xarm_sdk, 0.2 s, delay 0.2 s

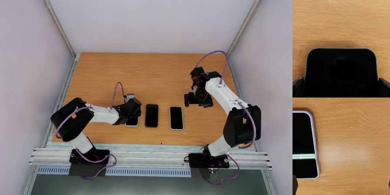R 259 -246 125, 3 -4 -100, 0 -100 4, 92. L 286 106 30, 67 -10 -73, -1 -99 12, 71. Camera -197 4 928, 53 2 -85, 3 -100 0
right.set_servo_cartesian([259.1, -245.9, 124.8, 177.9, -1.6, 0.0])
right.set_gripper_position(847)
left.set_servo_cartesian([286.4, 106.1, 30.4, 170.7, -41.9, 5.7])
left.set_gripper_position(655)

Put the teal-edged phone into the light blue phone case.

right.set_gripper_position(850)
left.set_servo_cartesian([271.7, 117.2, 25.0, 174.7, -38.5, 3.4])
left.set_gripper_position(562)
